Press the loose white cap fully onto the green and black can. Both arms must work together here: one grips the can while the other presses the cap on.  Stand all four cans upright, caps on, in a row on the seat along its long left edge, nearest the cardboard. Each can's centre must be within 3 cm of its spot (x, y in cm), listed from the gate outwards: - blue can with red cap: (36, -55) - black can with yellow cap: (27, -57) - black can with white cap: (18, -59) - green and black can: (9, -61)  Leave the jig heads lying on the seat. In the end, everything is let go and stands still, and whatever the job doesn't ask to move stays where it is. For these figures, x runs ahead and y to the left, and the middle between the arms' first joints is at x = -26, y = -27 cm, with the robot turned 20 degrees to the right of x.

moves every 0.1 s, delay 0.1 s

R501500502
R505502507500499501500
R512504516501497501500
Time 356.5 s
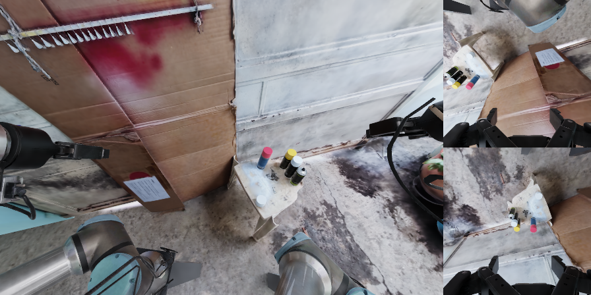C555 R594589315506588547400502509087 L410586309507587549401501512088

R520508527501495502500
R529512539502493503500
R538518551502491503500
R546526562503489504500
R553535571504487505500
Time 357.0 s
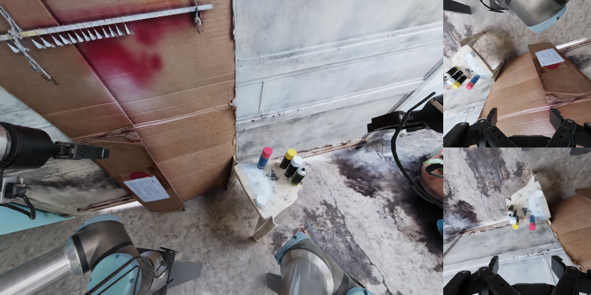C555 R600592324501588548400500504087 L410586309507587549401501512088

R558546579505486506500
R562558585506484506500
R565571589507484507500
R550558568505487505500
R550569569506487505500
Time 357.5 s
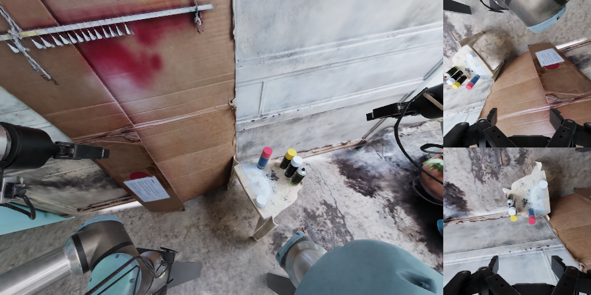C555 R617606347489585552401494489087 L410586309507587549401501512088

R549582570507486506500
R551600575508485506500
R540584560507488505500
R538597560508488505500
R534610557509487506500
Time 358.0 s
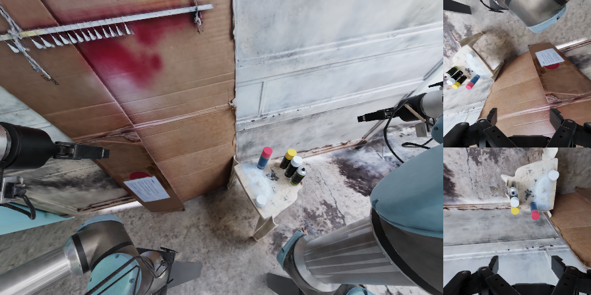C555 R631631368476580555404489474087 L410586309507587549401501512088

R526590544507490505500
R523606545508489505500
R518620542509488506500
R513598532508491504500
R508613530509490505500
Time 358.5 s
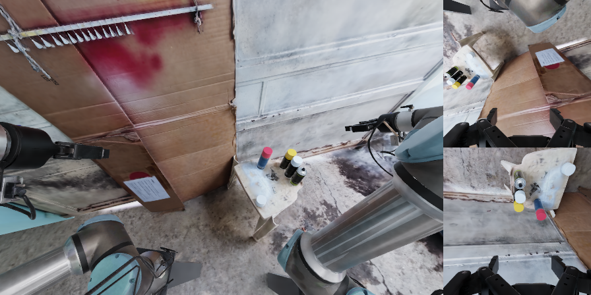C555 R639661383465574557409486462087 L410586309507587549401501512088

R501624526510490505500
R499600519508492504500
R493612515510492504500
R486619510510492505500
R479630505511491505500
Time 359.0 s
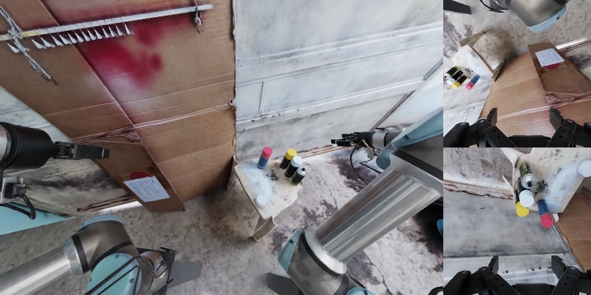C555 R640694390456567560413486452087 L410586309507587549401501512088

R481604502509493504500
R476604498509493504500
R471601493510494504500
R466602489510494504500
R463600485510495504500
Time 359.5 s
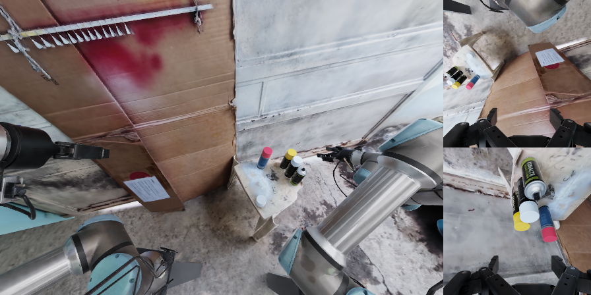C555 R633727391448558563418487444087 L410586309507587549401501512088

R462591483509495503500
R465578483508496503500
R470562485506497502500
R478544488505498502500
R486528492503499501500
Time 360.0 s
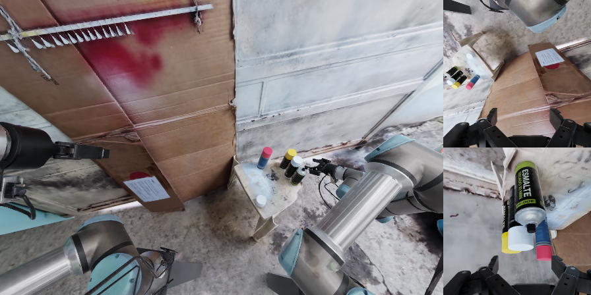C555 R623753386443551565421490439087 L410586309507587549401501512088

R492516496
R496509498
R498504499
R499502499
hold
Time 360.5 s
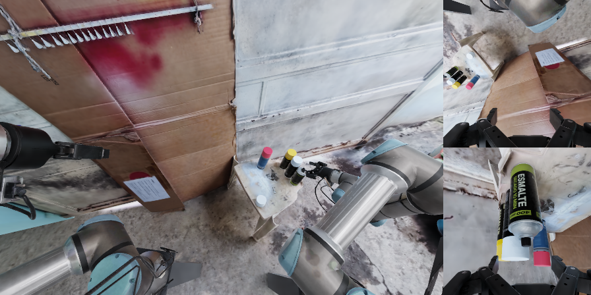C555 R620758385443549565422490438087 L410586309507587549401501512088

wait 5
L502500501
L507499505
L515498510499499499500
L525497518498499499500
L538496525496498498500
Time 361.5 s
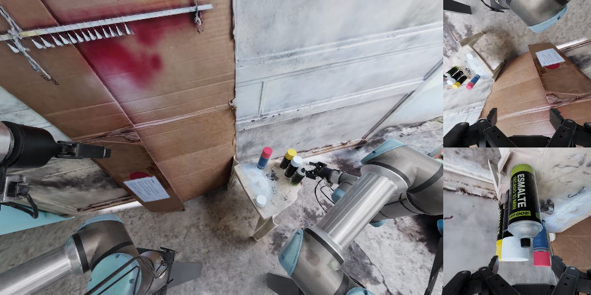C555 R620759385443549565422491438087 L411586309507587549401501512088

L550496533495498498500
L563498540494498498500
L575502547493497498500
L587508554492497497500
L598515559492496497500
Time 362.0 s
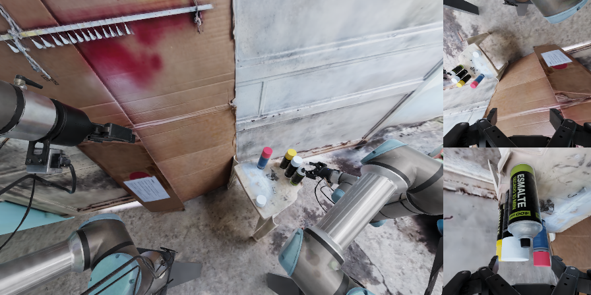C555 R620759385443549565422490438087 L427586320508589544401504509088

L608524563491496497500
L586522549493497498500
L592531550492496498500
L600542551492496498500
L614557556490495498500
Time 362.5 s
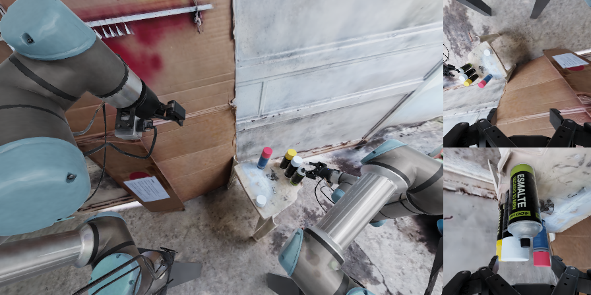C555 R620759385443549565422490438087 L455592336508593537400507505088

L593549545492496499500
L601562545492495499500
L607577544491494499500
L585564534493495499500
L595581535492495499500
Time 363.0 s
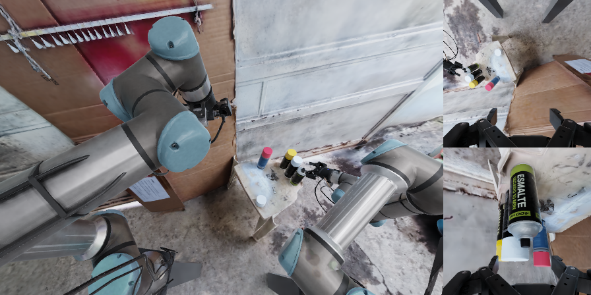C555 R620759385443549565422490438087 L485609351508596528400509499088

L600599533491494499500
L581582526493496499500
L588602524491495500500
L563577516494496500500
L571599515492495500500
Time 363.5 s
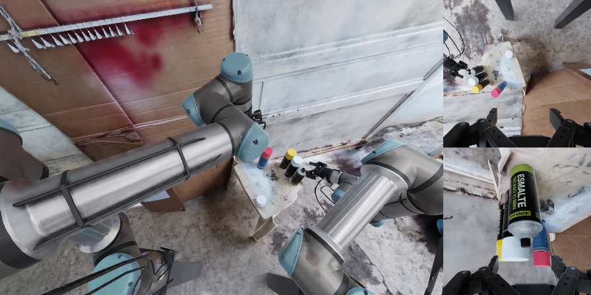C555 R620759385443549565422490438087 L512634360508598521401509493088

L577620512492494501500
L562601508493495501500
L566622504492494501500
L546592501494496501500
L549613497493495501500
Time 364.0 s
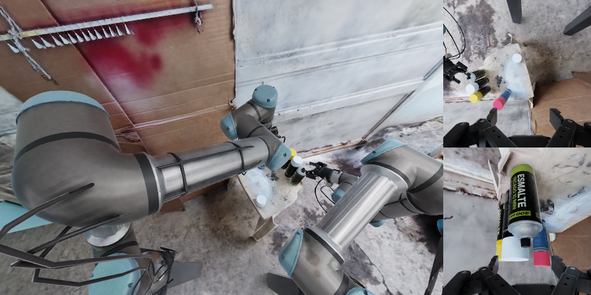C555 R620759385443549565422490438087 L532665363506599513401508487088

L549632491492494501500
L539610492494495501500
L538627486493494502500
L533638480493494502500
L524611483494495502500
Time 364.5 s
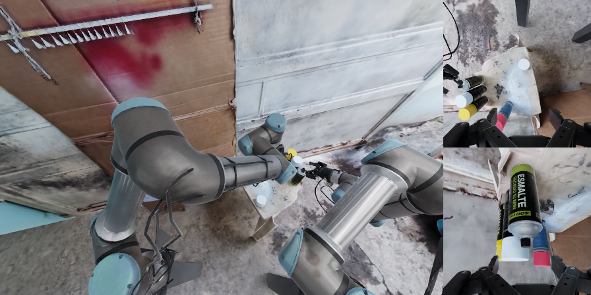C555 R620759385443549565422491438087 L545699361504600507402505482088

L520623477493495502500
L513628473493495502500
L509602477495496502500
L504609473494495502500
L499611470495495502500
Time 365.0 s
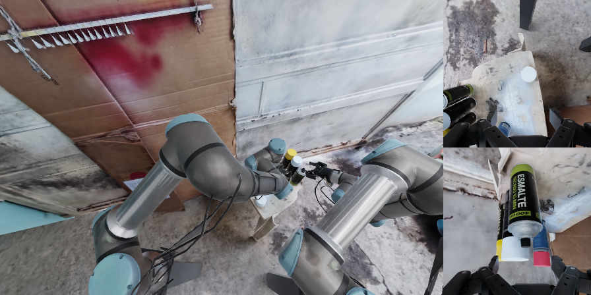C555 R620759385443549565422491438087 L551736355502600500403502476088

L495615466494495503500
L490614465494495503500
L487604466495495503500
L486590469496496502500
L487572474497497502500
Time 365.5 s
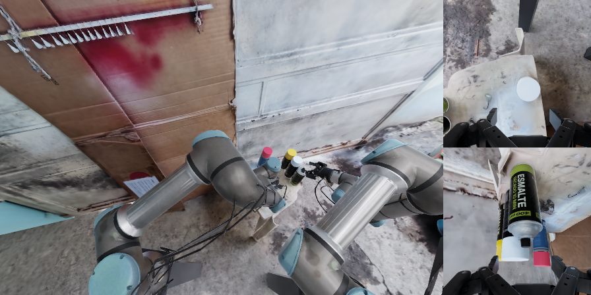C555 R620759385443549565422491438087 L550768345499600494404498471088

L490552481498498501500
L493533487
L496519493
L498510496
L499506498
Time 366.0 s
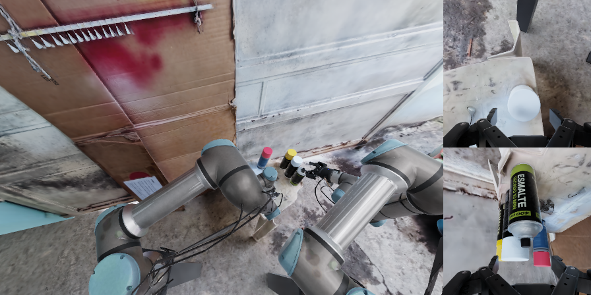C555 R620759385443549565422491438087 L547783340498600492405496469088

L499503499
L500502499
hold
hold
hold
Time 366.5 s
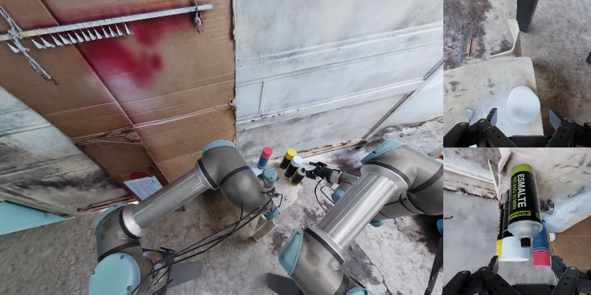C555 R620759385443549565422491438087 L547784340498600492405496469088

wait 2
R500506500 L499505499
R499511499 L499510497500500501500
R498516499 L499515496
R497520497 L498519495500500502500
R497521497499500500500 L498521496
R497522497 L498522496
R497523497 L499522497
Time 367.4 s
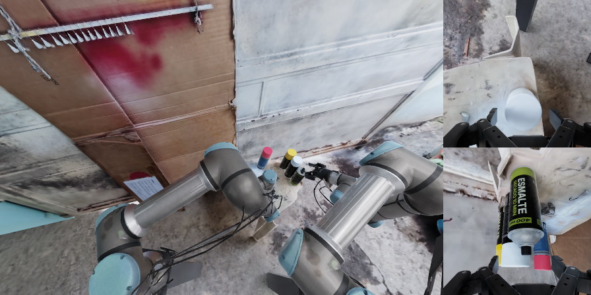C555 R619763384443549565422491438087 L546789338497600492405495469088

R497523497499500499500 L499522498
R497523497 L499522498
R497523497 L499522498
R497523497 L499517499
R497524497 L499512499
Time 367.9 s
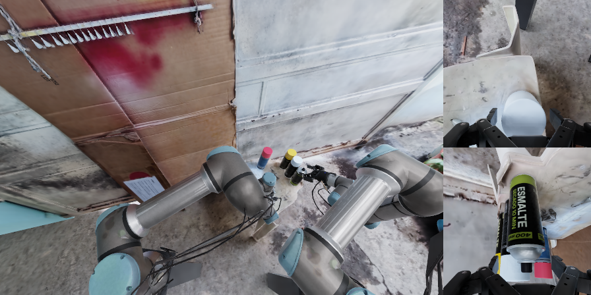C555 R619769384443550565422491439087 L546795338497600492405494469088

R497524498 L500507500
R497523498 L500503500
R498518498
R498517498
R498516498
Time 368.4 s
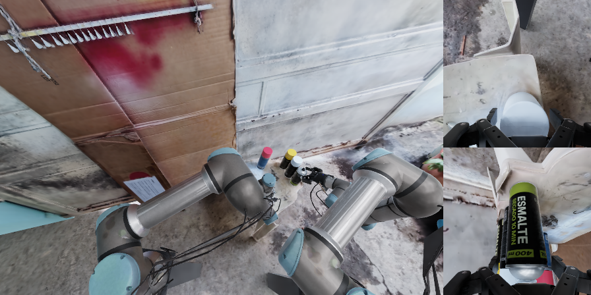C555 R619775383443550565422491439087 L546797337497600492405494469088

R498515498
R498515498
R498515498
R498514498
R498513499
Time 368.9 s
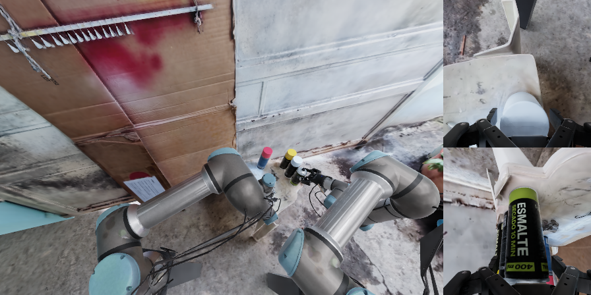C555 R618779383443550565422491439087 L546797337497600492405494469088

R498512499
R498511499
R498510499
R498509499
R498509499
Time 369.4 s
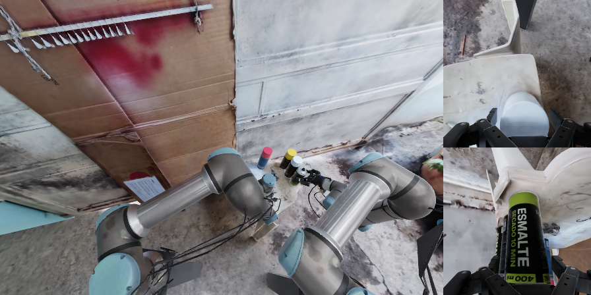C555 R618782383443550565422491439087 L546797337497600492405494469088

R499508499
R499507499
R499506499
R498506498
R498506498
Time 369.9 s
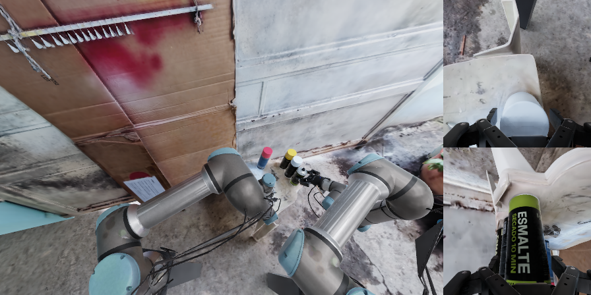C555 R618784383443550565422491439087 L546797337497600492405494469088

R498506498
R499506499
R499506499
R499506499
R499506499
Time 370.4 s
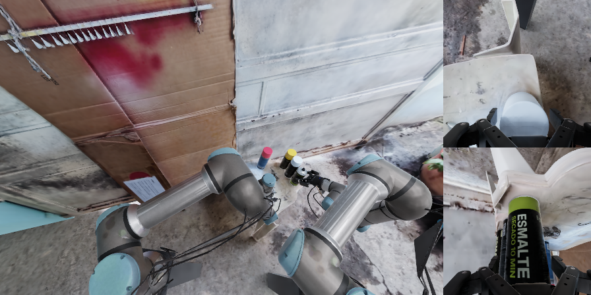C555 R618785383443550565422491439087 L546797337497600492405494469088

R499506499
R499506499
R499506499
R499505499
R499504499
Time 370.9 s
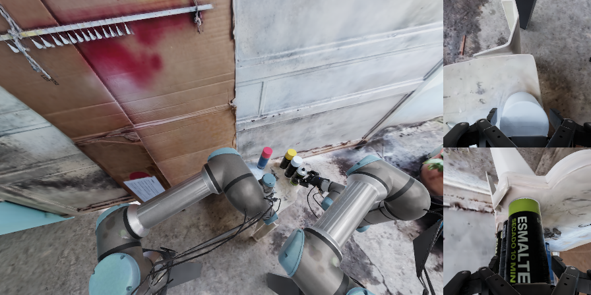C555 R618786383443550565422491439087 L546797337497600492405494469088

R499503499
R499502499
R499502499
hold
hold
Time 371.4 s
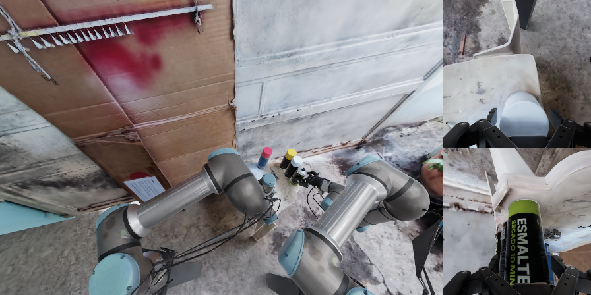C555 R618787382443550565422491439087 L546797337497600492405494469088

hold
hold
hold
R500499500500500500460 L500500500500500500460
R500499500500500500460 L500500500500500500460
R500498500500500500460 L500500500500500500460
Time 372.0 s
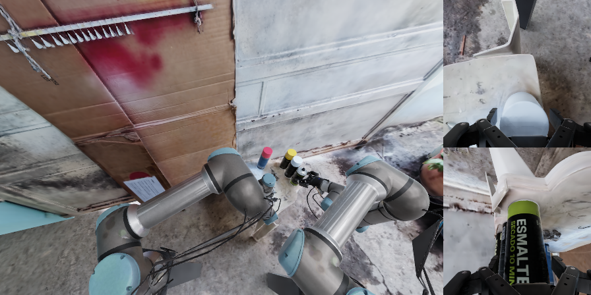C555 R617787382443550565422491439087 L546797337497600492405494469088

L500499500
R500494500500500500460 L500495500500500500460
R501490500500500500460 L500491500500500500460
R501486501500500500460 L500488500500500500460
R501484501500500500460 L499486500500500500460
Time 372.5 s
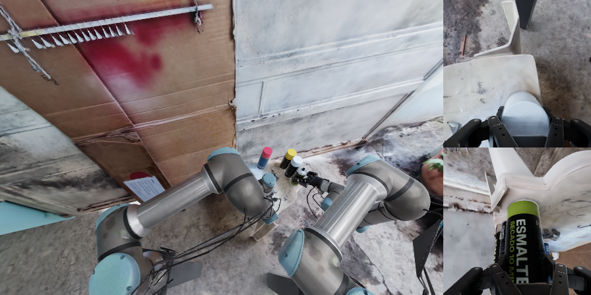C555 R617786382443551565422490439067 L546796337497600492405494469066

R501483501 L499485500
R501483501 L499484500
R501487500 L499488500
R501491500 L499491500
R501495500 L500495500
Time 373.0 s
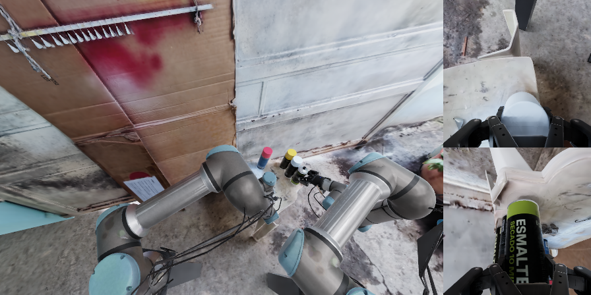C555 R617782382443551565422490439067 L546792337497600492405494469066

R501497500 L500498500
hold
hold
hold
hold
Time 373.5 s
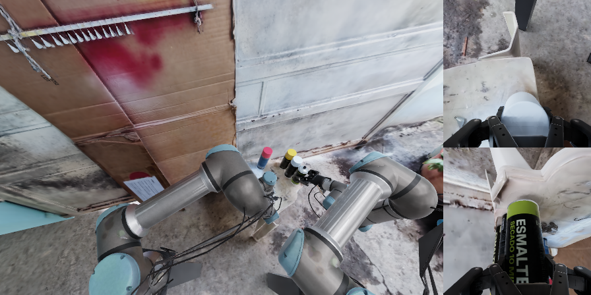C555 R617781382443551565422490439067 L546791337497600492405494469066

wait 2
L503487503
L512455508500499499490
L521412515500497499490
L525370519500496498490
L520386516500496498490
L516370515500496498490
L509373511500496498490
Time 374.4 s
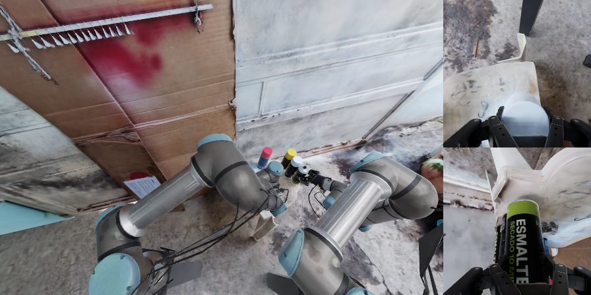C555 R618781382443551565422491439067 L552766341498600492406496467066

L504389508500497498490
L501418505
L499449503
L499473501
L499487501
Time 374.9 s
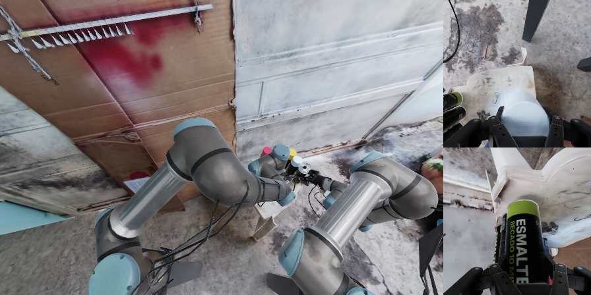C555 R618781382443551565422491439067 L554736344500600492407498464066

L499495500
hold
L500504500
L500506500
L500506500
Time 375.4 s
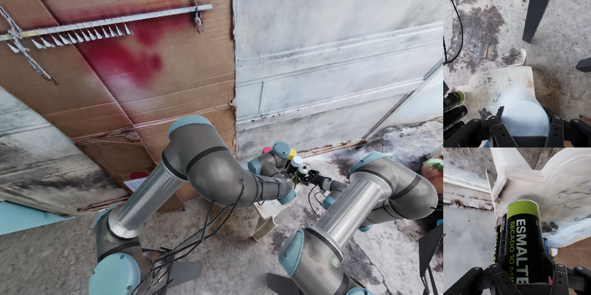C555 R618781382443551565422491439067 L554733344501600492407498464066

L500506500
L500505500
L500503500
hold
hold
hold
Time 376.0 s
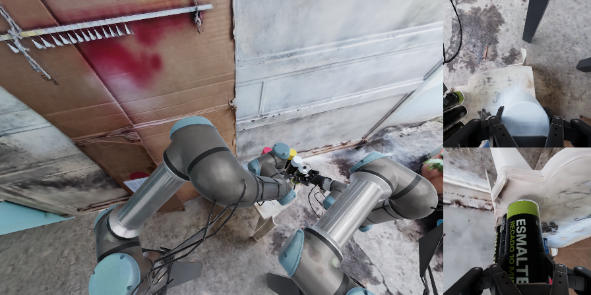C555 R618781382443551565422491439067 L554735344500600492407498464066

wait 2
R492500497500498500490
R472499487499494499490
R442496471499488498490
R409490452499482497490
R381483431499476496490
R400484441499480497490
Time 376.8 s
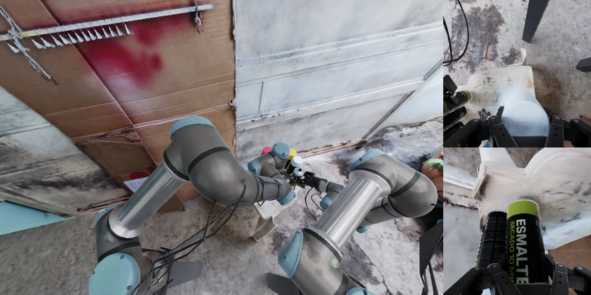C555 R602780374437552558428491431067 L554735344500600492407497464066

R389477428500477498490
R385470419501476498490
R409474434501480499490
R407469427501479499490
R416468431501481500490
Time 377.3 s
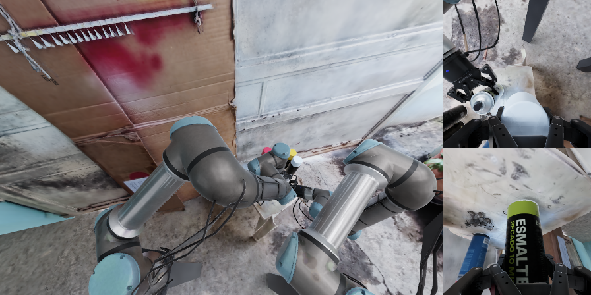C555 R570773352427553542446492416067 L553735344500600492407498464066

R430472441501484500490
R450479457501488500490
R470486473501493500490
R485492486501496500490
R493496494
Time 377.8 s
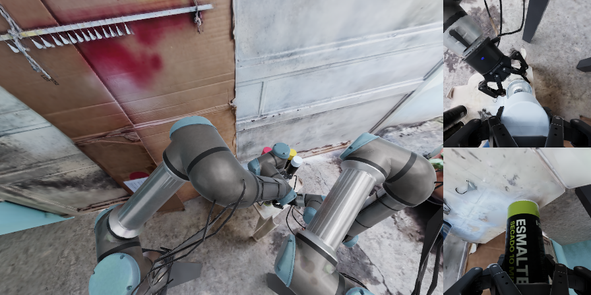C555 R553767339422553533457493410067 L553735344500600492407498464066

R497498498
R499499499
hold
hold
hold
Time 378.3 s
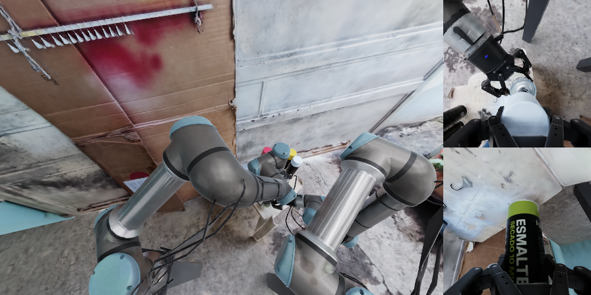C555 R552766337421553532458493409067 L554735344500600492407498464066

hold
R501504501 L500504499
R501508501 L500508499
R501511501 L500510499
R500513500 L500513499
R500514499 L500513499
R500513499 L501512499
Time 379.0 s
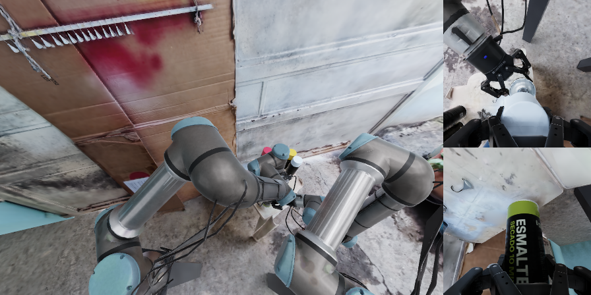C555 R552768338421553532459493409067 L553736344501600492407498464066

R500512499 L500511499
R500511499 L500510499
R500511500 L500510499
R500510500 L500509499
R500509500 L500508499
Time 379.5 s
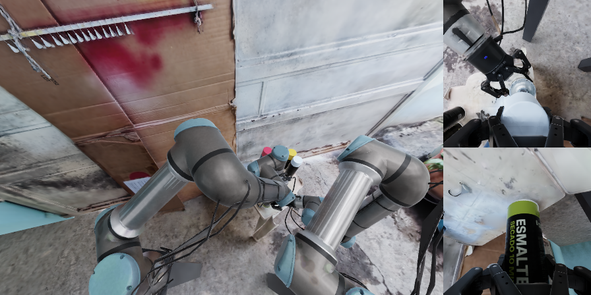C555 R552771338421553532459493409067 L554739344501600492407498464066

R500509500 L500508499
R500508499 L500507499
R499507499 L500506499
R499506499 L500505499
R500505500 L501505499
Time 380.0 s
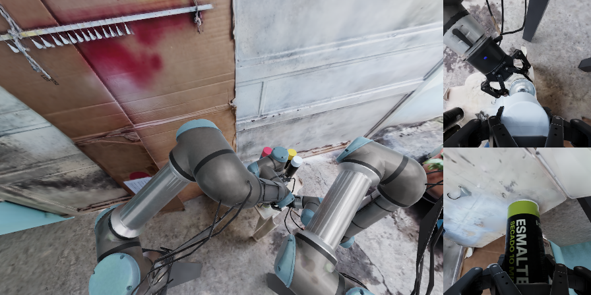C555 R552773338421553532459493409067 L553741344501600492407498464066

R500505500 L501505499
R500505500 L501505499
R500505500 L500504500
R499506499 L500504500
R499506499 L500504500
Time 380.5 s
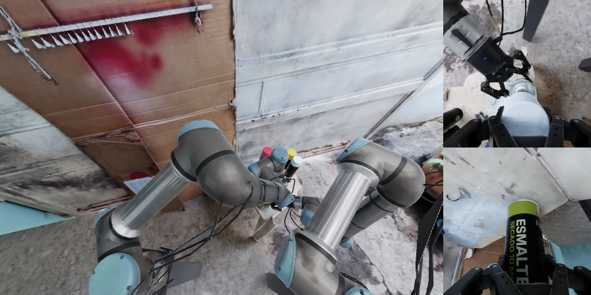C555 R552775338421553532459493409067 L554743343501600492407498464066

R499506499 L500504500
R500505499 L500504500
R500505500 L500504500
R500505500 L500503500
R500504500 L500502500
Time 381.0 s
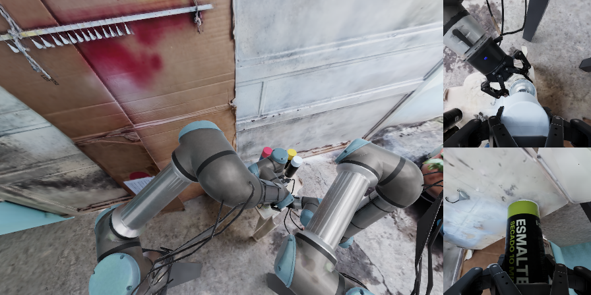C555 R552776338421553532459493409067 L554744343501600492407498464066

R500503500
R499502499
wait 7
L500503496
R501499501 L501506492
L502509489
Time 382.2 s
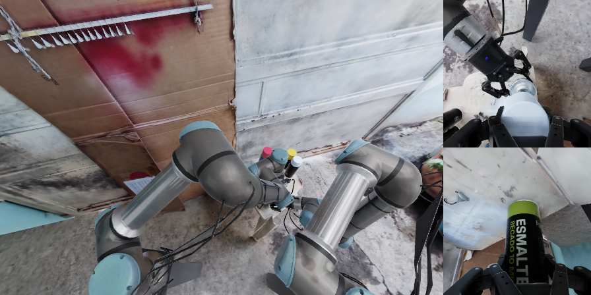C555 R552777337421553532458493409067 L554744343501600492407498464066

L502512486
L502513486
L502514486
L501511489
L501512491
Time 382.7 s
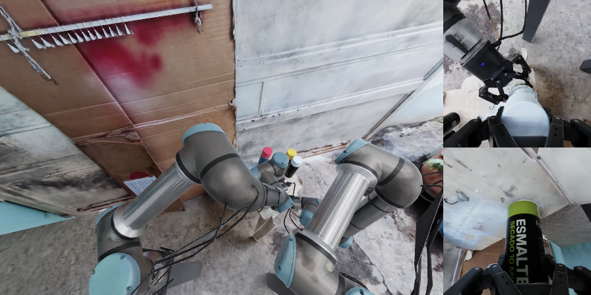C555 R552776338421553532458493409067 L554748340500600492407498464066

L501512493
L500512494
L500512496
L500512497
L500511498
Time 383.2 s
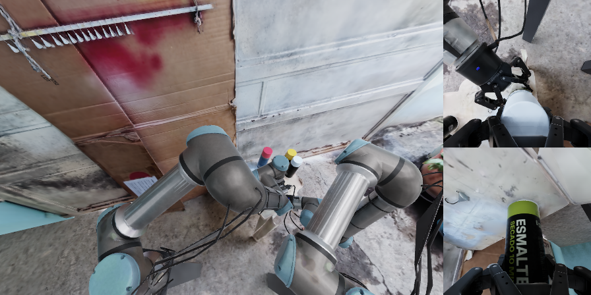C555 R552776338421553532458493409067 L555751338500600492407498464066

L500510498
L501509499
L501508499
L501508499
L501507499
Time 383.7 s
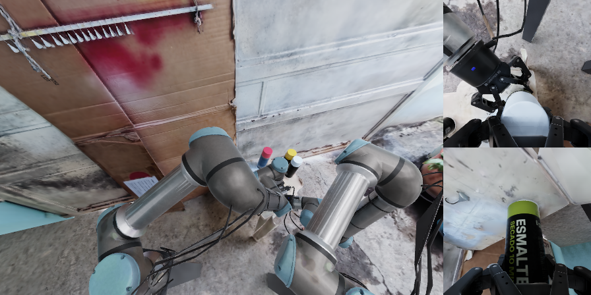C555 R552776338421553532458493409067 L555754337500600492407497464066

L500507499
L500506500
L500505500
L500505500
L499505499
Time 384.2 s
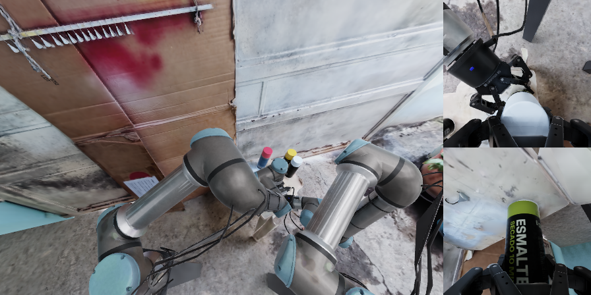C555 R552776338421553532458493409067 L555756337501600492407498464066

L499505499
L499505499
L500505499
L500505499
L499505499
